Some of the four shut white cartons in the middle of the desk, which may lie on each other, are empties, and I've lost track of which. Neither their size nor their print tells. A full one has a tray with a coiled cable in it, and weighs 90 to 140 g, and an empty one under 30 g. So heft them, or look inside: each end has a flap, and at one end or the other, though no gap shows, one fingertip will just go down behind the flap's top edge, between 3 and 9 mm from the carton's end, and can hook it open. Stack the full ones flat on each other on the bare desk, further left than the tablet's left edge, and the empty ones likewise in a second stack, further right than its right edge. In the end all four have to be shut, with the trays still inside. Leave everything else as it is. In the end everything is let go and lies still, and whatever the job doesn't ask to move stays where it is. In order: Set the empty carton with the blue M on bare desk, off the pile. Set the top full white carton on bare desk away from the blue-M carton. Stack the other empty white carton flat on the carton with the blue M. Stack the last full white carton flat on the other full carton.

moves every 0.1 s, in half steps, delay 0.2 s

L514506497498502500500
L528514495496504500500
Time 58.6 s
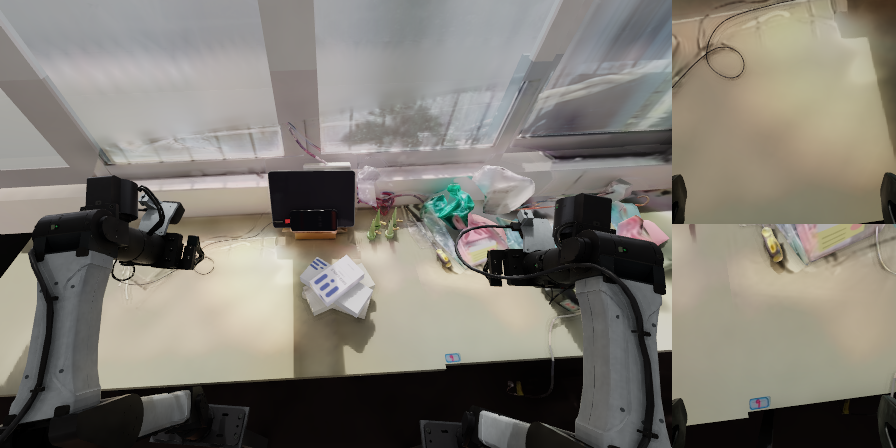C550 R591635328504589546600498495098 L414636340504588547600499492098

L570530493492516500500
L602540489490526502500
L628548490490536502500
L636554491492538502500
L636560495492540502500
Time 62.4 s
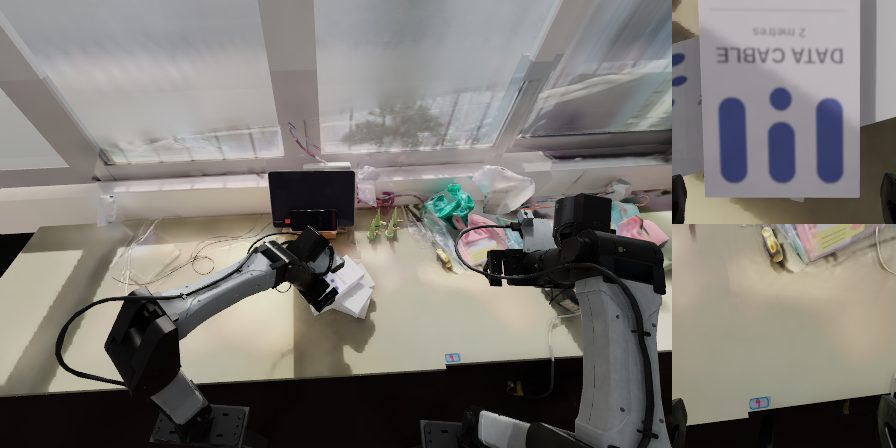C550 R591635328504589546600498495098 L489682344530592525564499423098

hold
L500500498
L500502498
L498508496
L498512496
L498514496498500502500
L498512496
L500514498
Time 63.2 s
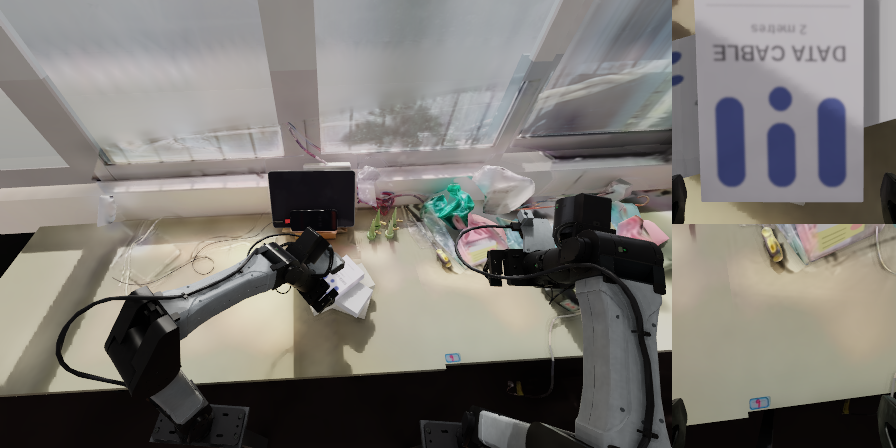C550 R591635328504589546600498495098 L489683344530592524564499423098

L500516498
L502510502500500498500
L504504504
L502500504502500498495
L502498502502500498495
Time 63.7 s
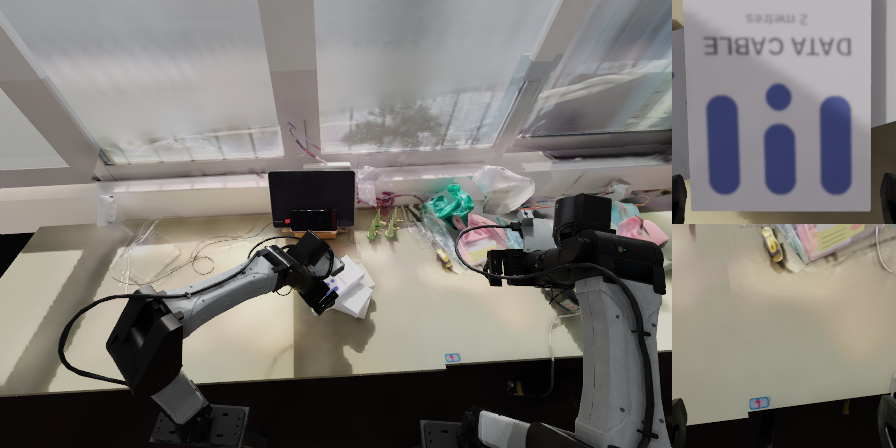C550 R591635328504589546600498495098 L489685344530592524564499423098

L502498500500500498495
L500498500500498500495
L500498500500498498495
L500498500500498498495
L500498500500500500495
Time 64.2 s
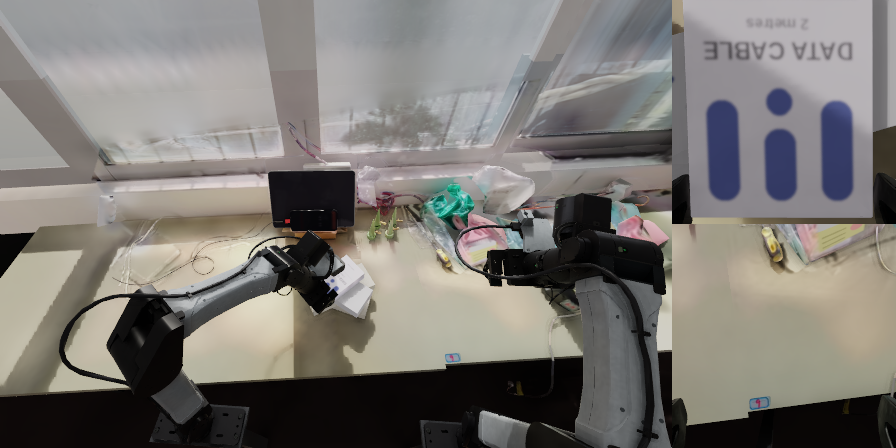C550 R591635328504589546600498495098 L490686344530592525564500423090

L500496500500500500495
L500496500500500500495
hold
hold
hold
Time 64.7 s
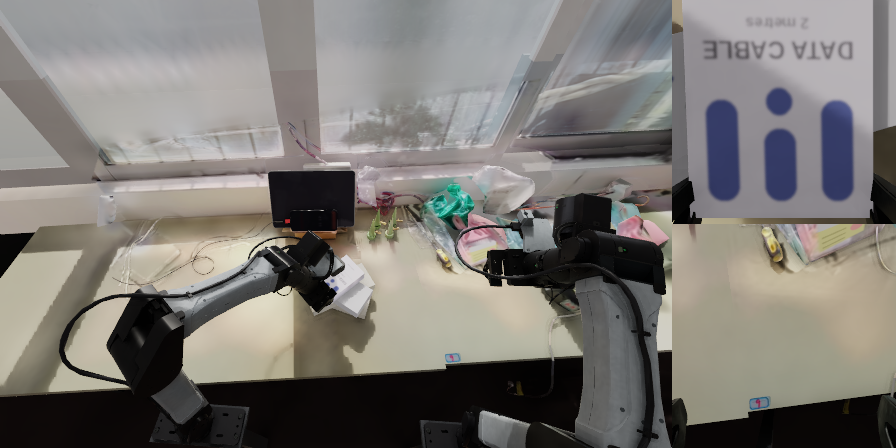C550 R591635328504589546600498495098 L490686344530592525564499423082

hold
L502490504502500498500
L504484506
L506474508504500496500
L508466510506500496500
L511458512506500494500
L513450513508500494500
L508458510506500494500
L504468504504500496500
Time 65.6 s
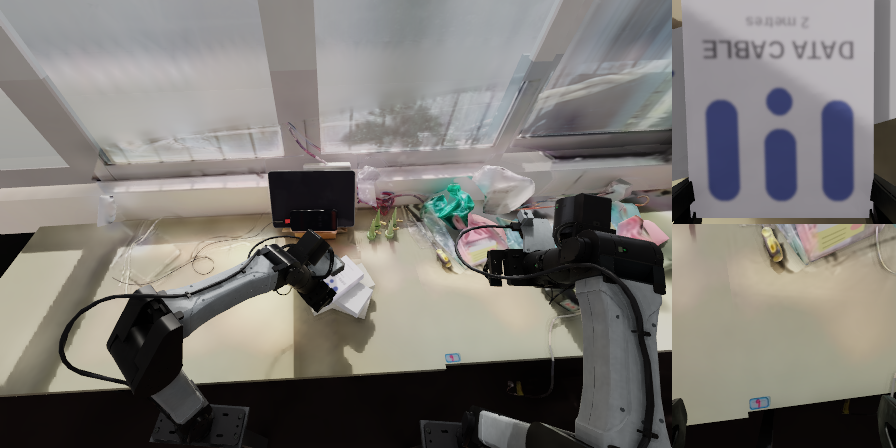C550 R591635328504589546600498495098 L489684343529593524564499423081

L504474504
L506472508506500496500
L508470510506500494500
L508470510506500494500
L511470512508500494500
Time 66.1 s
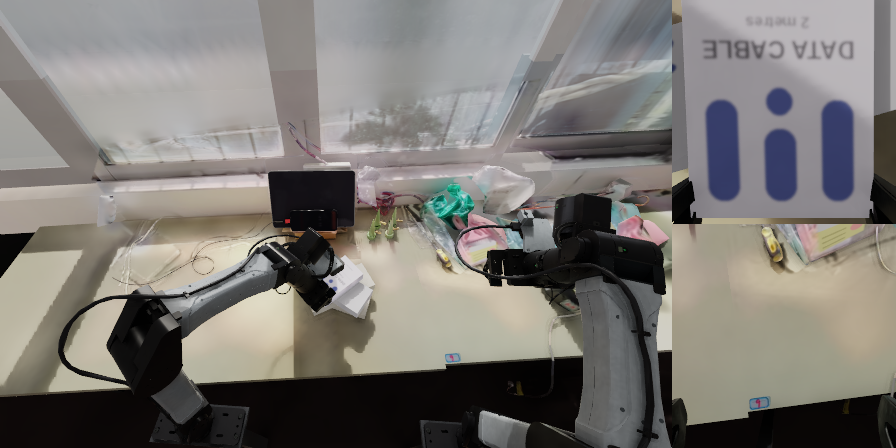C550 R591635328504589546600498495098 L488684343528593522564499423081

L511470512508500494500
L508476510506500494500
L504482506504500496500
L502486502
L502490502
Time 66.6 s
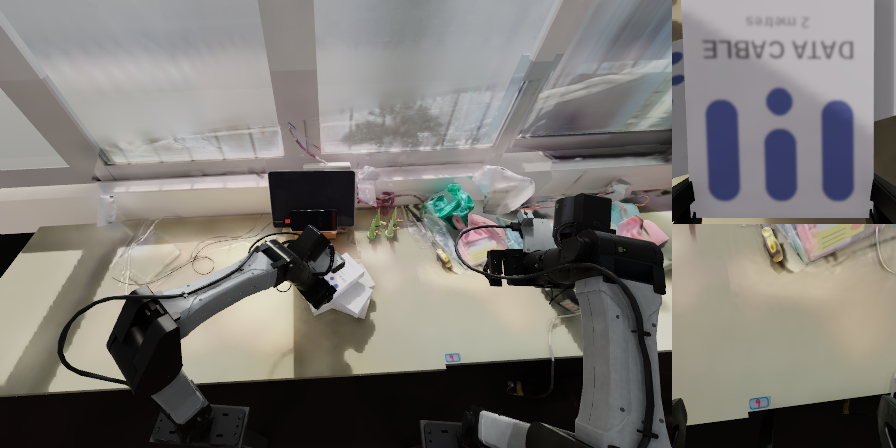C550 R591635328504589546600498495098 L489682344529593523564499423081

L500494502
hold
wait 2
L500458500
L500416500
L506384506
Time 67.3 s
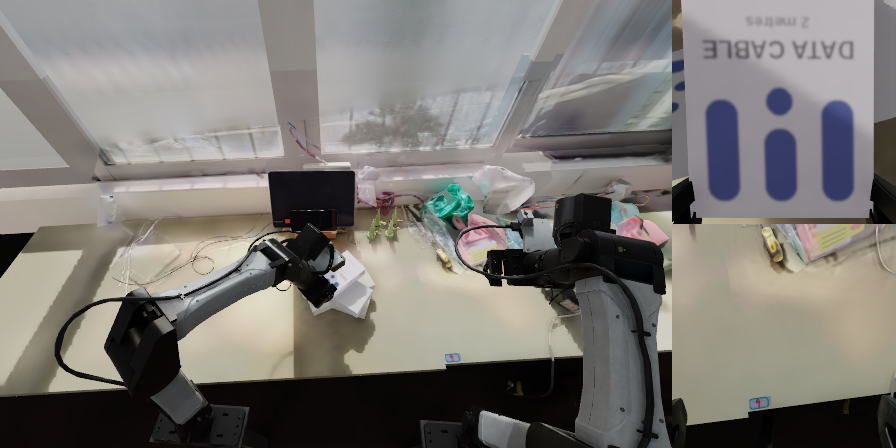C550 R591635328504589546600498495098 L489679344530592524564499423081

L508378508506500496500
L504520506
L504664506
L487634487487500513500
L472526469477500521500
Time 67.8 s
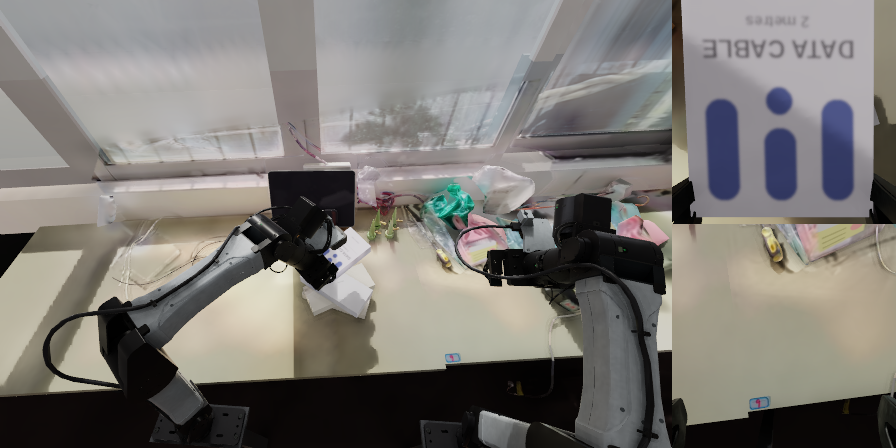C550 R591635328504589546600498495098 L493662347537587532564501423081

L492452492492500506500
L513456515506498496500
L502504504
L498518498
L498518498
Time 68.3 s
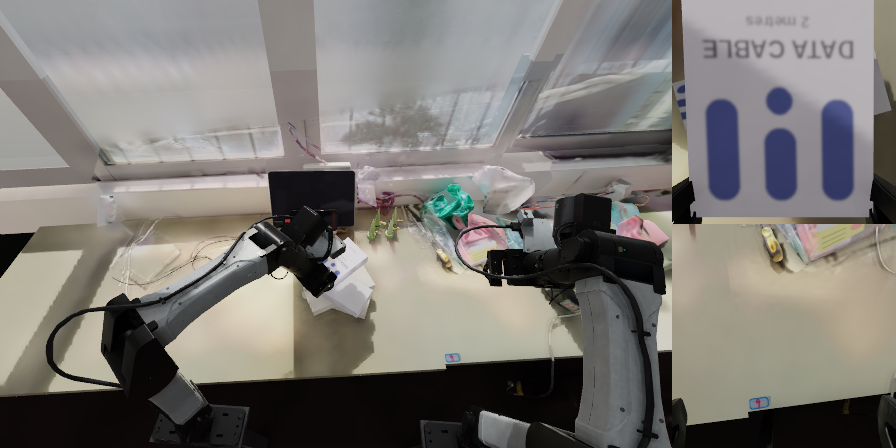C550 R591635328504589546600498495098 L490666344532591526564499423081

L496518498
L496518498
L498518498
L498516500
L498516498
L498514498
L498508498
L498508498
L498508498
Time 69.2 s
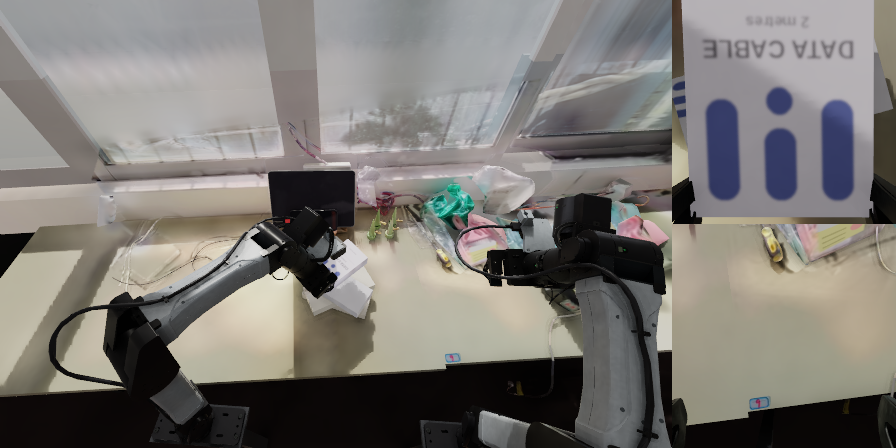C550 R591635328504589546600498495098 L490667344531592525564499423081

L498506498
L498506498
L498504500
hold
hold
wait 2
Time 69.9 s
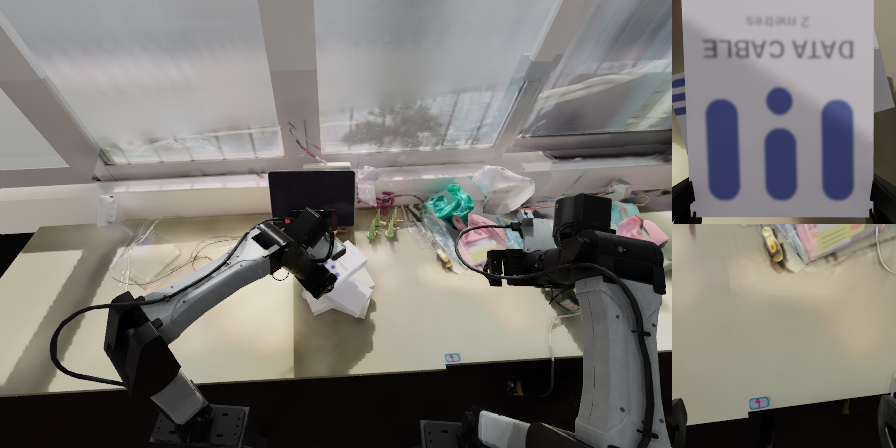C550 R591635328504589546600498495098 L490668344531592525564499423081

L498498502502498500495
L498496506502496500495
L510500502500492500495
L524504497500488502507
L567508487500486500500
L603504483504484498500
L641502481506482494500
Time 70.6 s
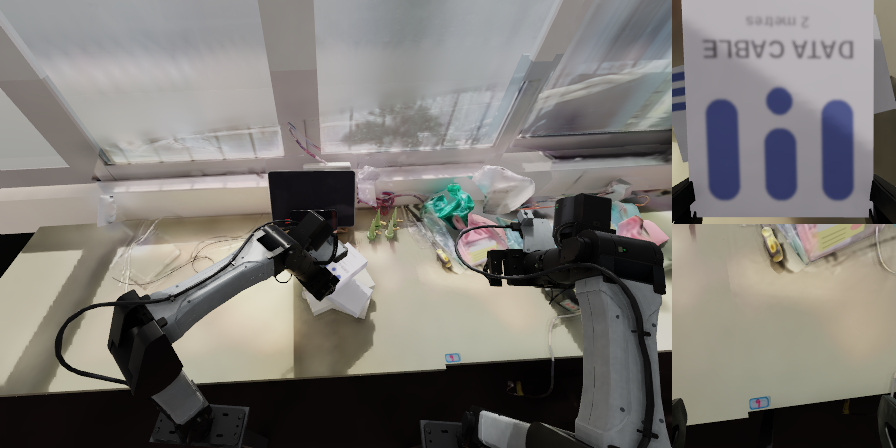C550 R591635328504589546600498495098 L492670343528593524566499425081

L659500482508480490500
L657512480508480490500
L645524479506480492500
L613544483502482496500
L585558484500484500500
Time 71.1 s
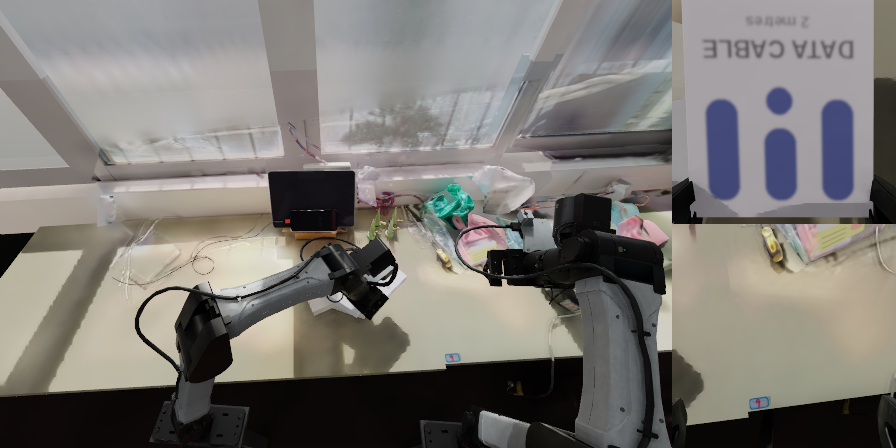C550 R591635328504589546600498495098 L521678335526593525569500428081

L563570487500486502500
L558574491502488502500
L558568499504490496500
L560562501506492492500
L548544506506494492500
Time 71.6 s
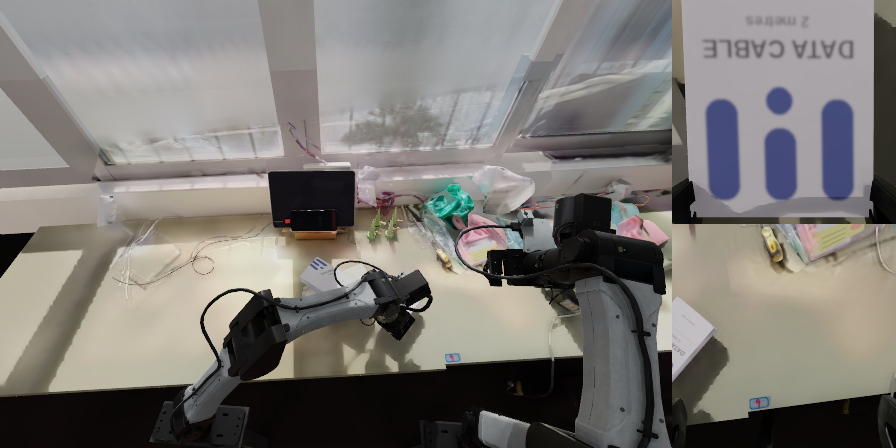C550 R591635328504589546600498495098 L536697329519595523573502432081

L539530510506496492500
L533510512508498490500
L531504513506498490500
L525500511506498492500
L520498509506498492500
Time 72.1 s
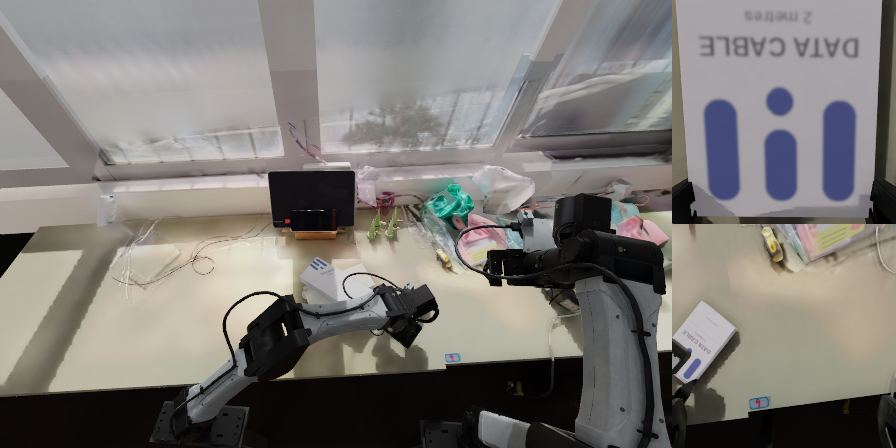C550 R591635328504589546600498495098 L542707329521594526575501434081

L516500507504498494500
L510500504
L506500504
L506500504
L506500504
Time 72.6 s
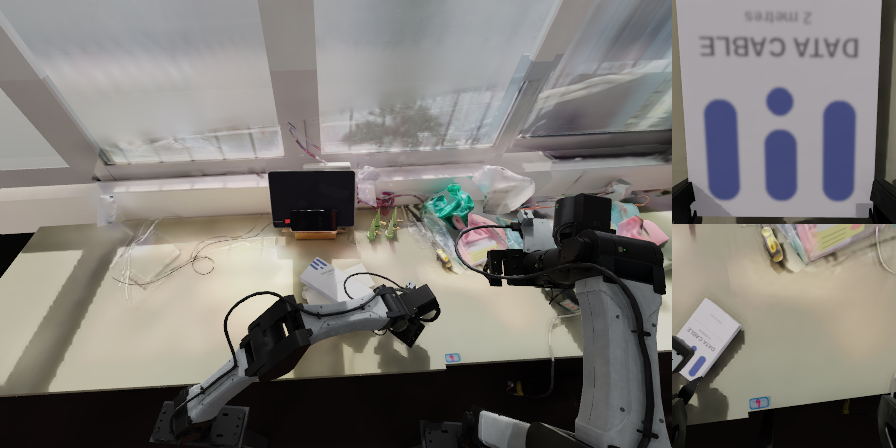C550 R591635328504589546600498495098 L544707329524593527575500434081

L506500504
L506498504
L506498504
L506498504
L504498502
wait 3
R500500500500500502500 L502500502500502500517
R500500500500500506500 L502500500500500500517
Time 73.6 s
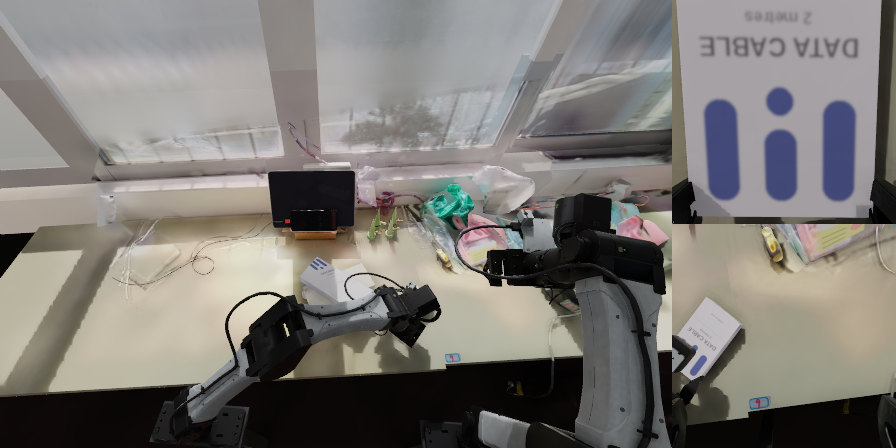C550 R591635328504589546600498495098 L545707330524593528576500434081

L504488502502500498510
L508470504504500494500
L516444505504500490500
L520420505505500486500
L500396504505498488500
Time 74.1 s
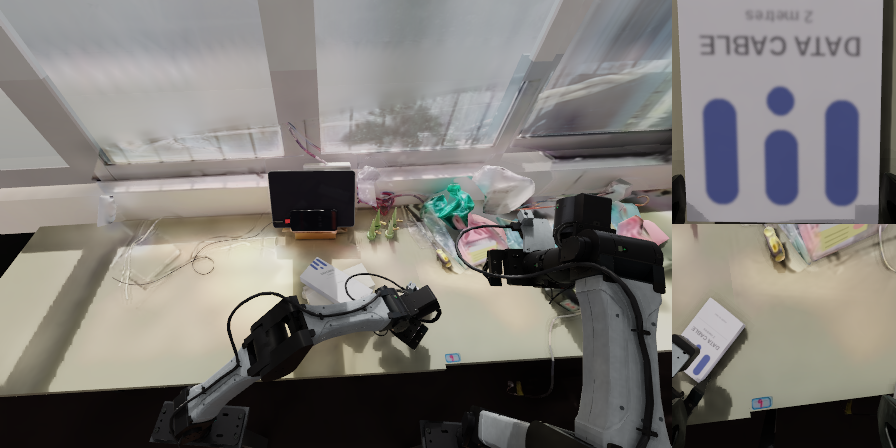C550 R591635329502589546600500496098 L545708330524593528576500435097

L474384499504496494500
L432362501502492494500
L406342507504488492500
R482506497498492500500 L370346508504482492500
R466516496496486500500 L349370517504478494500
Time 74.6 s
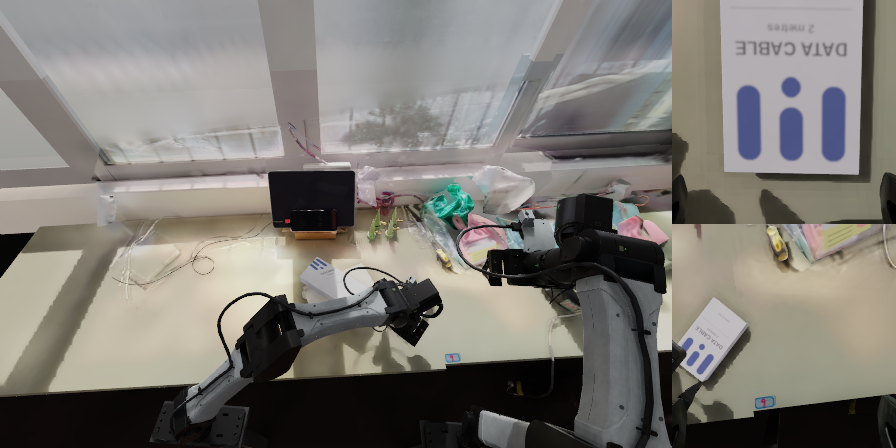C550 R591635328501589546600501496098 L541696329523593529576501435097

R424538492494470502500 L335398520504476496500
R387560487490454502500 L333414518504476498500
R365570490494444502500 L335416518504478496500
R358574495498438502500 L339416518506478494500
R356580499500436502500 L339418516508480492500
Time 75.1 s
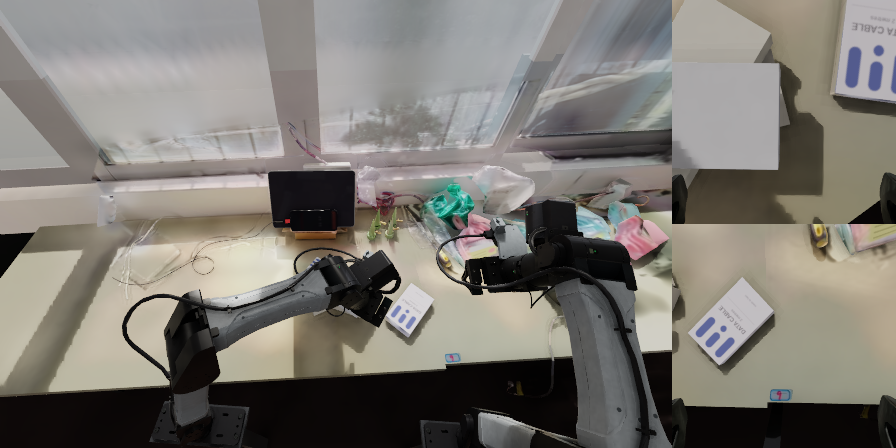C550 R581640328494591541600503509098 L517675332522591534583500445097

R358582501500436504500 L338420512506482494500
R360584503502436504500 L336424510506486496500
R358586507500436504500 L340430508506488498500
R362594509498438502500 L340436502504492498500
R368596510498440502500 L342438500502492500500
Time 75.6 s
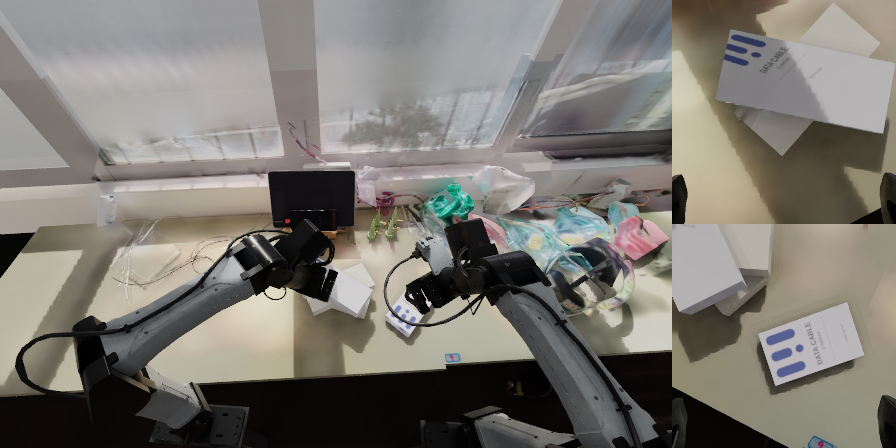C550 R549657331472589536583504555098 L482656338520588543593497463097

R392590509500452502500 L348446493500494500500
R410584508502462504500 L357448493502496500500
R438560509506474504500 L373446490504498498500
R456540510508482506500 L381448488504500498500
R474518507508490504500 L389454487506500498500
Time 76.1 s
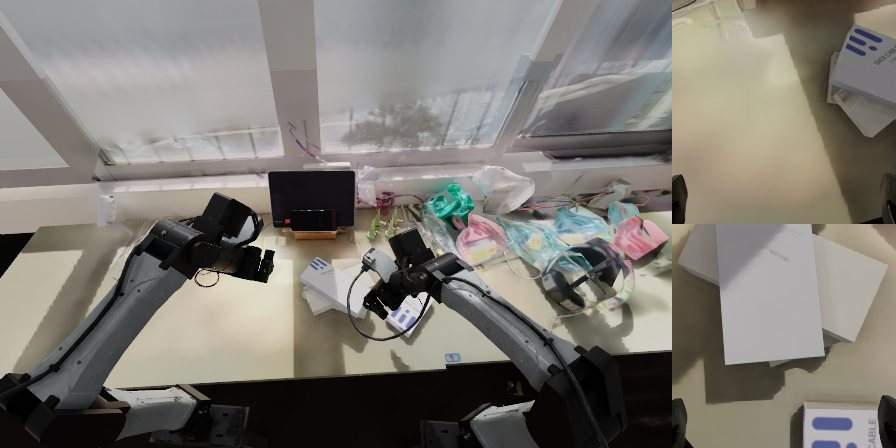C550 R525673338459587527561504579098 L448646341510589545598499479097

R480510503508492504500 L393456491508498498500
R486512495504494502500 L403460491508498498500
R490514490 L409460490508496498500
R491514486 L437472487504500498500
R491512488 L459484486500502498500
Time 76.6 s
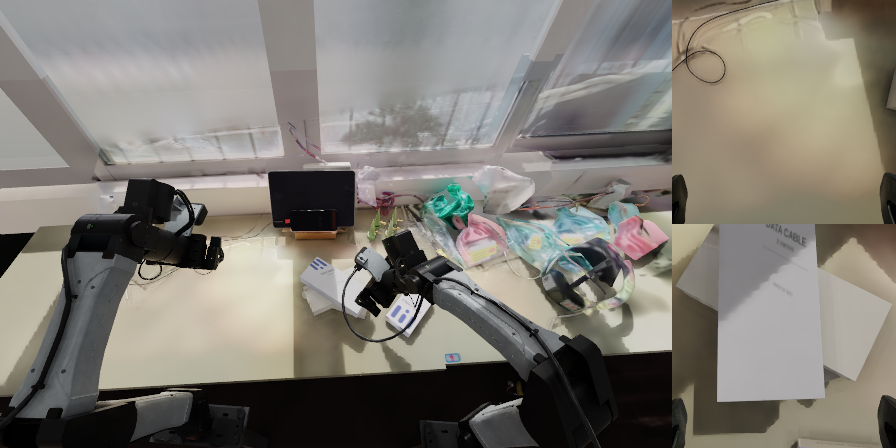C550 R522675341455583531558501581098 L421639342503588547600500492097

R491512488 L487492485500508496500
R491512488 L499492486500508496500
R496510490 L507492486502508496500
R498506494 L507492488504506496500
L506492490504506496500
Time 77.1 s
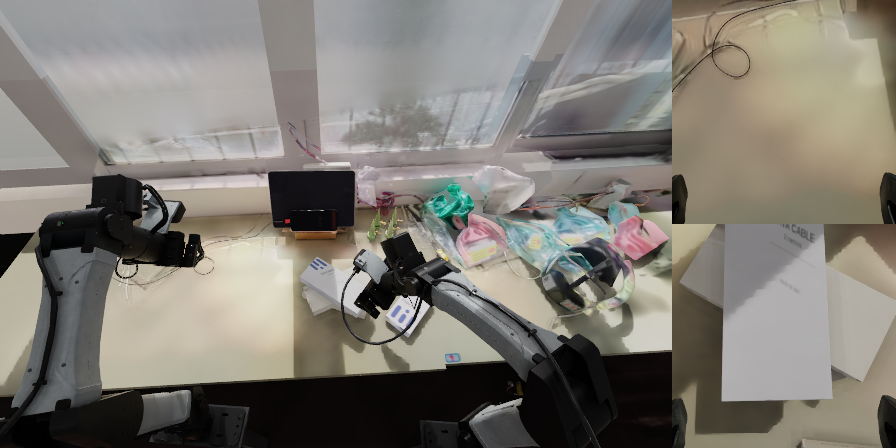C550 R521676340454584530557501582098 L413637342502589546600501495097

L505492488502506496500
L505492488502504496500
L506492490
L504492494
L504492494
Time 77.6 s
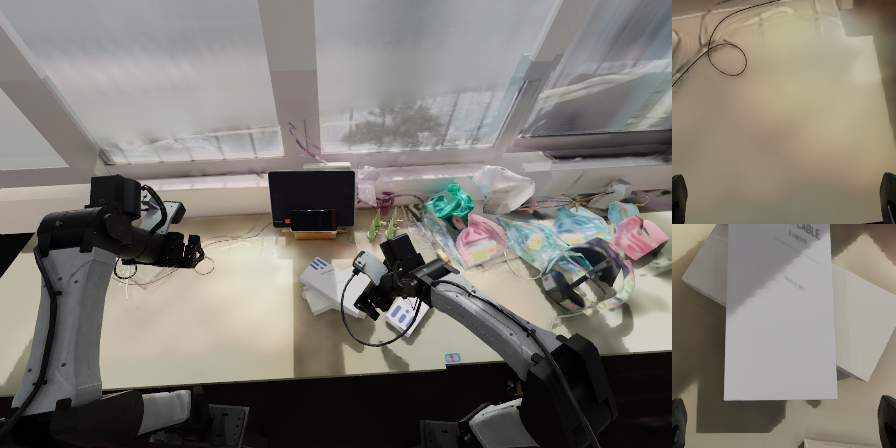C550 R521677340454584530556501583098 L414637341504589545600499493097

L502494494
L500496496
hold
hold
hold
